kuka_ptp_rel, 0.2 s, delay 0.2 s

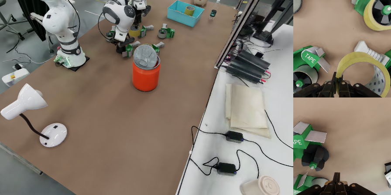R joints 22 -9 5 -155 26 121 30, 229 -320 129, -46 16 -88, -36 -93 1, 0. L joints -29 29 -40 -110 24 130 -86, 252 -36 129, 0 0 -100, 10 -99 0, 8. Camera 850 -1141 863, -22 54 -81, 89 45 6

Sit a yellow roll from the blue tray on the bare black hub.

L: PTP_REL {A1 -3.96, A2 3.77, A3 1.17, A4 6.03, A5 0.69, A6 -2.33, A7 -1.80}
L: GRIP(0.2)
